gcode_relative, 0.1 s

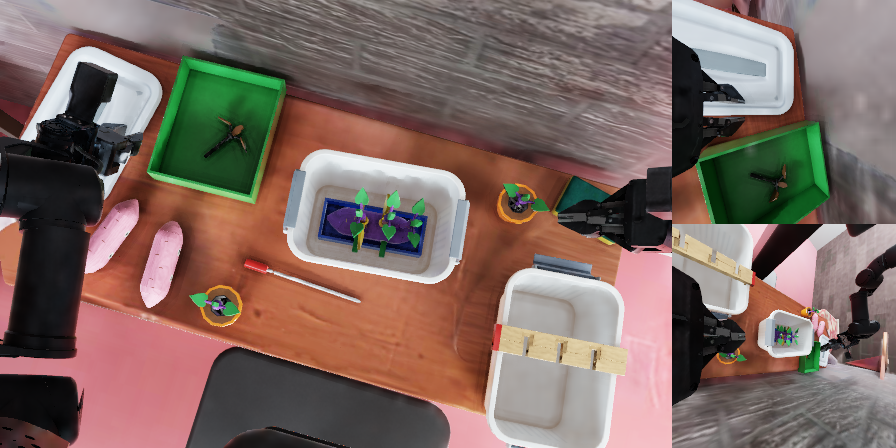R 431 -224 216, -12 72 -68, 99 16 0, 0. L 418 437 28, 46 -8 -88, -17 -99 0, 23. Camera 203 27 1049, 17 5 -99, 27 -96 0

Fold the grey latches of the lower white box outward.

T1 G91 G1 X0.0 Y-0.3 Z0.3
T2 G91 G1 X-0.2 Y-0.5 Z7.9 A0.0 B0.0 C0.0 S24.5
